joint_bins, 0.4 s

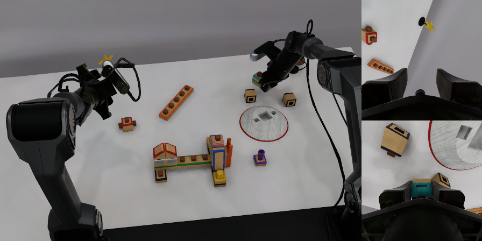R joints -1 144 -111 17 48 -44, 541 -241 62, 27 19 -94, -57 82 1, 31. L joints -4 88 -38 32 -17 37, 404 259 237, 84 -19 -51, 54 37 76, 44. Camera -489 151 1047, 68 -7 -73, -11 -99 0

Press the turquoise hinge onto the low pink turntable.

138 103 164 137 122 103 0 128 128 128 128 128 128 113
